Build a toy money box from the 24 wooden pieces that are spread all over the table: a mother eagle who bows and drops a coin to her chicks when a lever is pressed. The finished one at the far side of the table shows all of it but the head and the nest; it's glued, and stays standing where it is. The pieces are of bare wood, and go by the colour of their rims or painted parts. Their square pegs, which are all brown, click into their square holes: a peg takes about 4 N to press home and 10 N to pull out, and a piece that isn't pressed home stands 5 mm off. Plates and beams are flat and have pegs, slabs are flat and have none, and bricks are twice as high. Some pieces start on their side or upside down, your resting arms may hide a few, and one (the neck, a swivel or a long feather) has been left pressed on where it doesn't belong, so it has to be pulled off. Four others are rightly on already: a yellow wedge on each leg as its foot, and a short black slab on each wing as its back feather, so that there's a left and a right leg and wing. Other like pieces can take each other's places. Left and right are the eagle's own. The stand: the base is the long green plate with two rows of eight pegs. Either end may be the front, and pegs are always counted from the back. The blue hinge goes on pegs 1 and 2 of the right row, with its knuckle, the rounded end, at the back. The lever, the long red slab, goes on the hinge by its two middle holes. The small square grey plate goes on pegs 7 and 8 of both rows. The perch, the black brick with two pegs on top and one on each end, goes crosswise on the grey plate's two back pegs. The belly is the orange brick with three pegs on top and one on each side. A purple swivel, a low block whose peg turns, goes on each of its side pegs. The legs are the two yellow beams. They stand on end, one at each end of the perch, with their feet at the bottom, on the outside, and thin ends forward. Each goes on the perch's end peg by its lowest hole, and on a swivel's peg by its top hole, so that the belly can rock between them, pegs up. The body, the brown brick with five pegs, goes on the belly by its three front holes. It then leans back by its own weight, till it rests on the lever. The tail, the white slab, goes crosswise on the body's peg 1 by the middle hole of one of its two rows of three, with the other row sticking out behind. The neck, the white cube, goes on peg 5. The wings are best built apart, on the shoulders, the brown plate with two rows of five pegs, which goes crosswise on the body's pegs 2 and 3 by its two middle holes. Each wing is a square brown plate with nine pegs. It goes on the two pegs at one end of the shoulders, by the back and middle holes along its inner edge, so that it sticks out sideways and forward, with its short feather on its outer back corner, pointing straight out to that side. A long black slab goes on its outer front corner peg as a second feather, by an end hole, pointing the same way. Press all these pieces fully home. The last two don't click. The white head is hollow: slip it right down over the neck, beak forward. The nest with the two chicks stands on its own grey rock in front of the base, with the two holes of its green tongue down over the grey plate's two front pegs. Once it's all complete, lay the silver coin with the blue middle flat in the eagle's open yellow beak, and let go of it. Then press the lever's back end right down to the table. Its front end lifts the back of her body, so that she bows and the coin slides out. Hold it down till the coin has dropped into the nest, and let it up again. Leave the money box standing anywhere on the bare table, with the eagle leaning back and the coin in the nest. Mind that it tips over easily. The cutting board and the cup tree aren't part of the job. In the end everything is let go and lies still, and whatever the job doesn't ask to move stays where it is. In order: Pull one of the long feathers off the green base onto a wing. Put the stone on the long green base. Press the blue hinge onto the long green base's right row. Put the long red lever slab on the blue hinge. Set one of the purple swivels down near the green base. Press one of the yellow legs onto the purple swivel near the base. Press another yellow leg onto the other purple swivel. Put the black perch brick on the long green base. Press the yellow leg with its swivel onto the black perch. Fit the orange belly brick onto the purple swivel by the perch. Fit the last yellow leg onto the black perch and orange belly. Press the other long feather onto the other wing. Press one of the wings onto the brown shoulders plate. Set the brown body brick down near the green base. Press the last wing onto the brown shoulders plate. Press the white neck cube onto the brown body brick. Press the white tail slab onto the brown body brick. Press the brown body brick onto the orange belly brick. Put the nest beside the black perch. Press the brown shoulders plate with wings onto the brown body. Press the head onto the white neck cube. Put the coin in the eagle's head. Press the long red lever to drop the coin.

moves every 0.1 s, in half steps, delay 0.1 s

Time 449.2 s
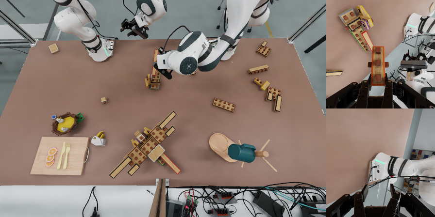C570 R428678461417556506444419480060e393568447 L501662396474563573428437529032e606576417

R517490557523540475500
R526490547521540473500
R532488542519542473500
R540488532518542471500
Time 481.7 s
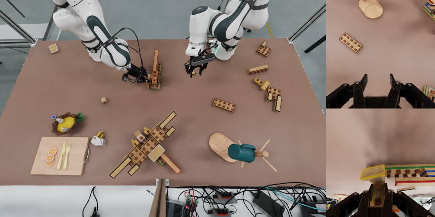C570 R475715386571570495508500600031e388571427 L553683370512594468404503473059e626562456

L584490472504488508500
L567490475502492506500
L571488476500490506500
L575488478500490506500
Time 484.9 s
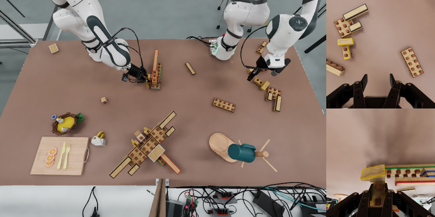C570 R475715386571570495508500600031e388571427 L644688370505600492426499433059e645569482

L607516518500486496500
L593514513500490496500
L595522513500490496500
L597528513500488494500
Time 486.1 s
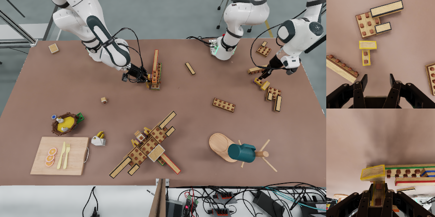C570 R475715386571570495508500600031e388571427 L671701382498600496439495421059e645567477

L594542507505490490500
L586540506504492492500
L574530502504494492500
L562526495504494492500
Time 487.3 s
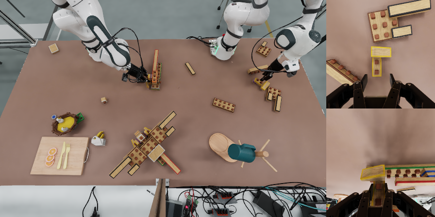C570 R475715386571570495508500600031e388571427 L682714386496600498445496416059e647565460

L543502486503500490500
L541498486501500490500
L541498486500500492500
L541498486500500492500
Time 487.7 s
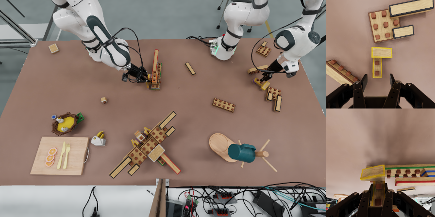C570 R475715386571570495508500600031e388571427 L683715386497600499445497416059e646565458

L535498490502500492500
L524500493502500494500
L512502497
hold
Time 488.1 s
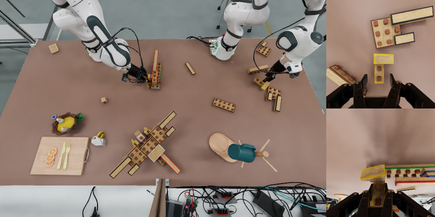C570 R475715386571570495508500600031e388571427 L688714384500600499445499416059e646564455

hold
L496500502
L494498500
L494498500
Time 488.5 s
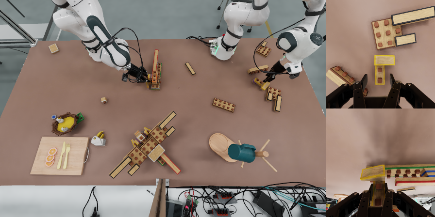C570 R475715386571570495508500600031e388571427 L688715384501600500445500416059e646564453

L494498500
L494498500
L494498500
L494498500
L494498500
L494498500
L494498500
L494498500
L494498500
L496498502
L496498502
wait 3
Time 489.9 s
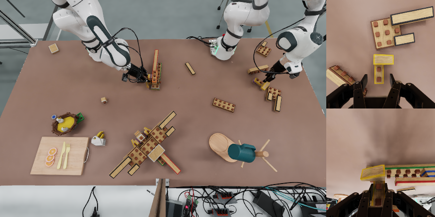C570 R475715386571570495508500600031e388571427 L688715384500600499445499416059e646564454

hold
L502500502
L502500502
L504526502
L504546502
L504550502
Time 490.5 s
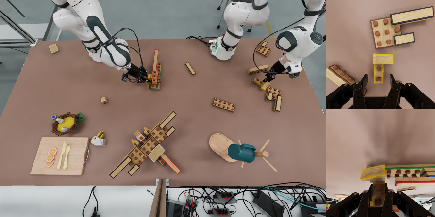C570 R475715386571570495508500600031e388571427 L687715384498600498447497415059e646564454

L514560505505506490500
L522558505509506486500
L526556503509508484500
L530548506511508485500
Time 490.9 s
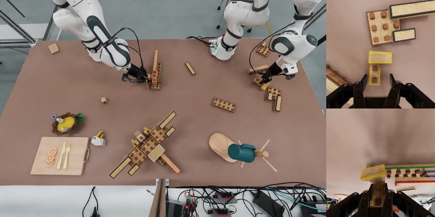C570 R475715386571570495508500600031e388571427 L684720384494600494448492415059e644565446

L530540506511508485500
L532534504509508486500
L534528500507506490500
L532524500504506492500
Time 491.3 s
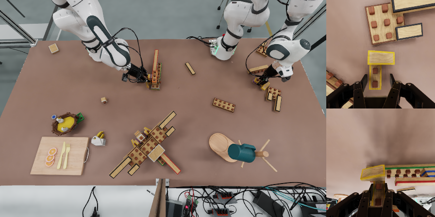C570 R475715386571570495508500600031e388571427 L684726384497600497447496415059e638566433

L530524500504506492500
L528526499504506492500
L526524499504506492500
L526520499506506492500
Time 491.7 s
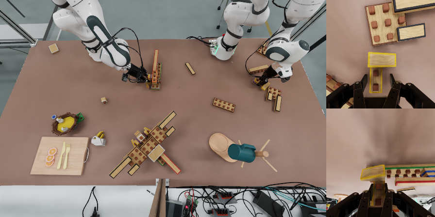C570 R475715386571570495508500600031e388571427 L685728384498600496447496416059e638568428

L526518499506506492500
L524514499504506492500
L522514499504506492500
L522514499504506492500
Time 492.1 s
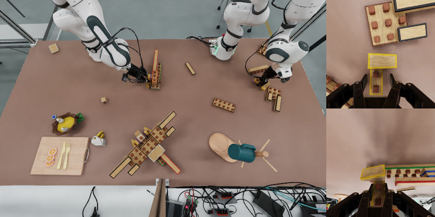C570 R475715386571570495508500600031e388571427 L685729384498600497446496416059e637568427

L520512501506504494500
L516512503504502496500
L510508503
L502504500
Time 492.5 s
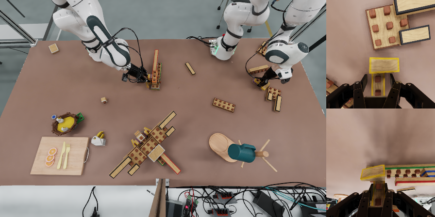C570 R475715386571570495508500600031e388571427 L688730384501600498445499417059e637569424

hold
L498494498
L496494498
L496494500
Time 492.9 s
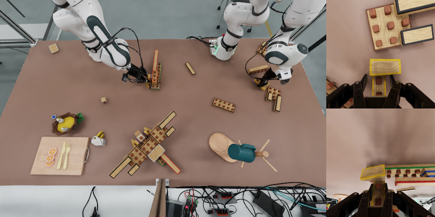C570 R475715386571570495508500600031e388571427 L688731384502600500444501417059e636570421

L496494500
L496494500
L494494500
L494494500
L494494500
L494496500
L496498504
L494500506
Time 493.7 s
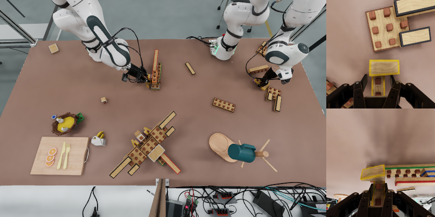C570 R475715386571570495508500600031e388571427 L689730384501600499444500417059e637570422

L496502506
L496502506
hold
hold
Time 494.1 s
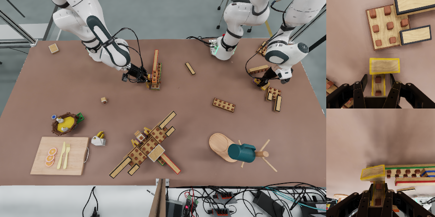C570 R475715386571570495508500600031e388571427 L688731384501600499445499417059e637570423

L502500500502500498460
L502500498500500498460
L502500498500500498460
L500500498500502498460
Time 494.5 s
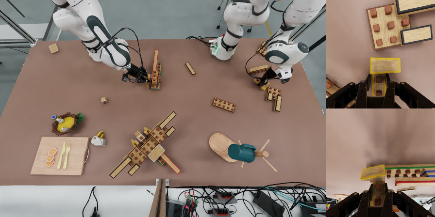C570 R475715386571570495508500600031e388571427 L688731385501600499445499417036e637570423

L500500498502502498468
L500500498502502498468
L500500498502502500468
hold
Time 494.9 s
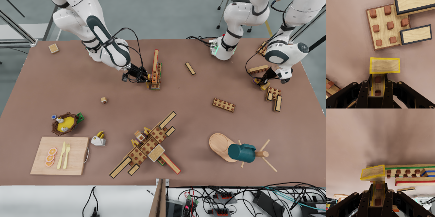C570 R475715386571570495508500600031e388571427 L688731385501600499444500417031e637570423

hold
hold
hold
hold
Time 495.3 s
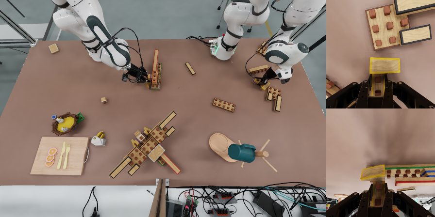C570 R475715386571570495508500600031e388571427 L688730384501600499444500417031e637570423

hold
hold
hold
L500494500
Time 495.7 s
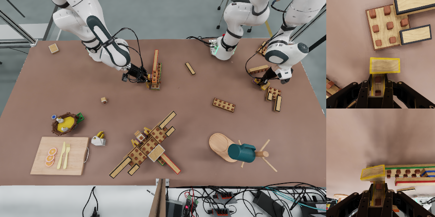C570 R475715386571570495508500600031e388571427 L688730384501600499444500417031e637570423

L500488498
L500474498
L496462496
L487448479494498502490
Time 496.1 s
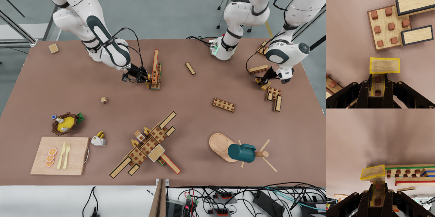C570 R475715386571570495508500600031e388571427 L689729385502600502444503417031e637569425

L474438465492498504490
L453444441488498507490
L440454423483498511490
L437462411483500511490
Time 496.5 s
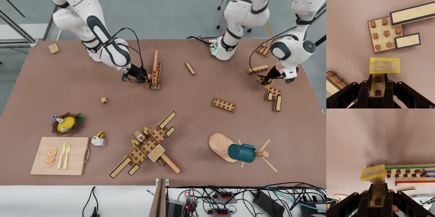C570 R475715386571570495508500600031e388571427 L689722382505600502444505417031e639566434

L441468411488502507490
L445470411490500507490
L445468407490498507490
L456474422492498506490
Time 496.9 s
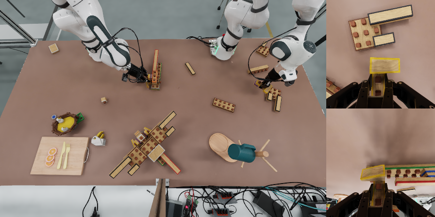C570 R475715386571570495508500600031e388571427 L678718370499600495444495417031e641565440

L454472428492498508490
L448470429493498510490
L438466425491498512490
L445468433493498510490
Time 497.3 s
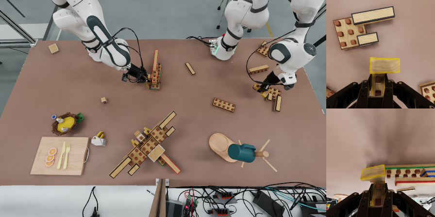C570 R475715386571570495508500600031e388571427 L671715361496600492444491418031e639565439

L437464437491496512490
L431460440491496514490
L421454438491496518490
L431458446491496516490
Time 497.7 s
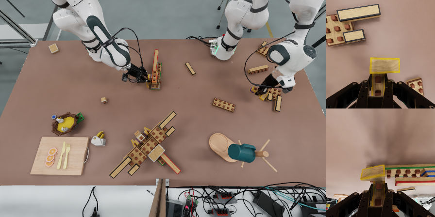C570 R475715386571570495508500600031e388571427 L663712354493599490445488418031e638565439

L426456450491496518490
L420454454493496518490
L410450453493496520490
L424454458493496518490
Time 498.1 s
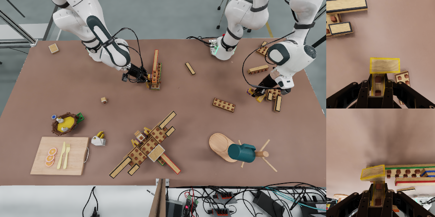C570 R475715386571570495508500600031e388571427 L653707349487598488446483417031e639564441

L420454460493496520490
L416454462493496522490
L406450463495494524490
L420456466495496520490
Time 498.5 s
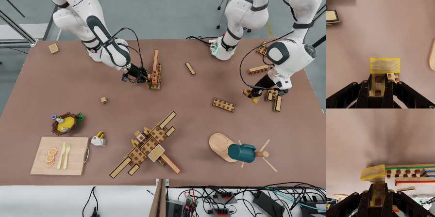C570 R475715386571570495508500600031e388571427 L644703345481597486449478417031e640564444

L415456470495494520490
L411456471495494522490
L401454473497494524490
L415458476497496520490
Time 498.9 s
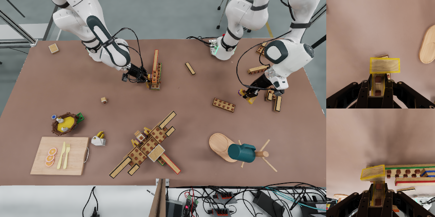C570 R475715386571570495508500600031e388571427 L631699343472595485453473416031e642564445

L413460477497494522490
L409462477499494522490
L397462481499492526490e486498499
L413466481499494522490
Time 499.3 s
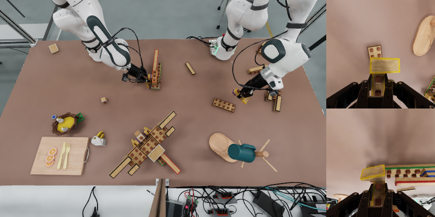C570 R475715386571570495508500600031e388571427 L619695342464592485457469415031e642564446

L413472483499496520490
L413478487499496522490
L404480489499494524490
L419484488499498520490
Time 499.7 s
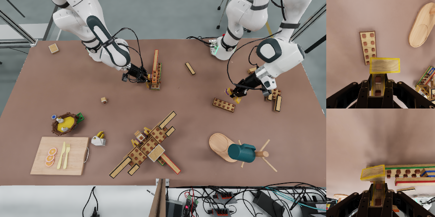C570 R475715386571570495508500600031e388571427 L606693342455588485464467413031e641564446

L416492492499498518490
L414500496499498520490
L408506497501496522490
L428512496499498516490
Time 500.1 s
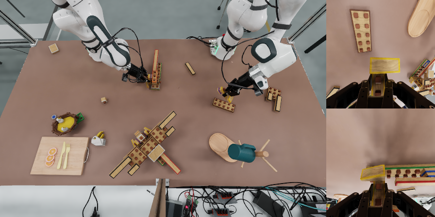C570 R475715386571570495508500600031e388571427 L593691343445582485471465411031e640564444

L430522498501498514490
L428526500501496516490
L418528502503496518490
L434526497501496512490
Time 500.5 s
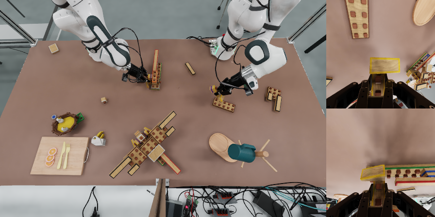C570 R475715386571570495508500600031e388571427 L582692345438577486476465410031e636564442

L432530498501498512490
L428528496501496514490
L418530502503496518490
L434530497501496512490
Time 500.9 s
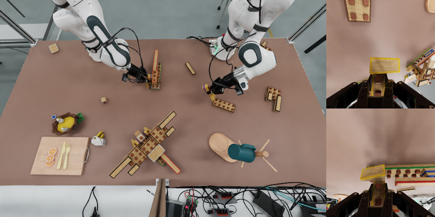C570 R475715386571570495508500600031e388571427 L570695350430570488482467407031e629564438

L430532500501496512490
L426532502501496514490
L413532508503496516490
L432532504501498512490
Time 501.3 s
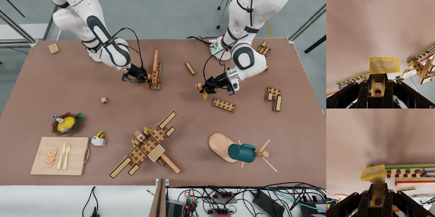C570 R475715386571570495508500600031e388571427 L559698354423564490487470406031e622565435

L430532506503498512490
L425528508503496514490
L415526514505496516490
L429526508501496512490
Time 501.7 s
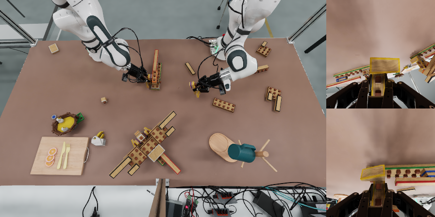C570 R475715386571570495508500600031e388571427 L548699358418557493491474404031e614567433

L427522512503498512490
L423518514503498512490e451518479
L415514520505496516490e451520479
L431514512503496512490
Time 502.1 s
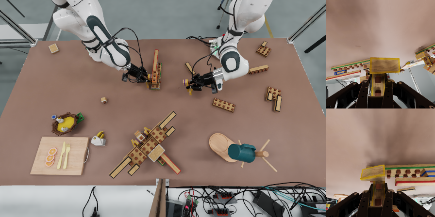C570 R475715386571570495508500600031e388571427 L537700363414550496492479403031e609568431

L433516515505496514490
L431516514507496514490
L423516518511496517490
L435520513509496513490
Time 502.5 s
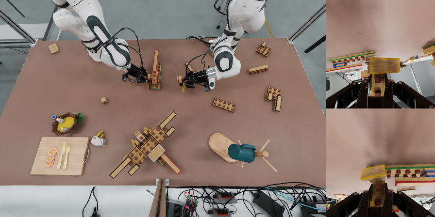C570 R475715386571570495508500600031e388571427 L526699370410543499493483402031e605570431

L431530516511496513490
L427536518513496513490
L419542526515496513490
L431542518514496509490
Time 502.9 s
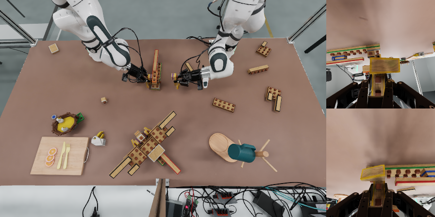C570 R475715386571570495508500600031e388571427 L516699375406535503493489401031e599572430

L437554517512498509490
L445560511512498509490
L449562509512496509490
L456564506510496507490
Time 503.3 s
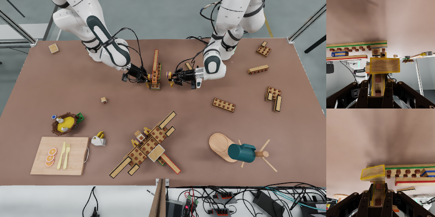C570 R475715386571570495508500600031e388571427 L508702381405529507491495400031e592576427

L464556500508496504490
L470552494506494502490
L476544491504494502490
L481540489502492502490e477530475
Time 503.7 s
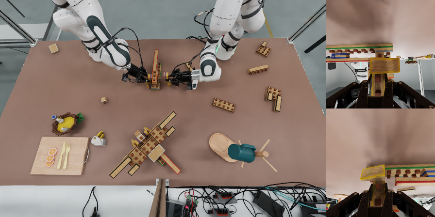C570 R475715386571570495508500600031e388571427 L504708384404527510490499401031e586581425

L482538491502492500490e479528475
L483538489500492500490
L485540487500492500490
L487540487500492500490
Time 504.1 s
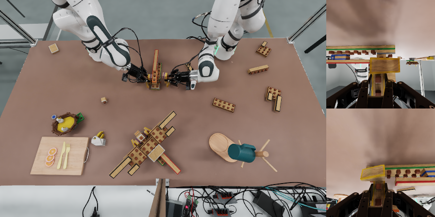C570 R475715386571570495508500600031e388571427 L502710385404526510489501401031e584583424

L489538485498492500490
L493532486498492502490
L493528484498492502490
L495524484498492502490
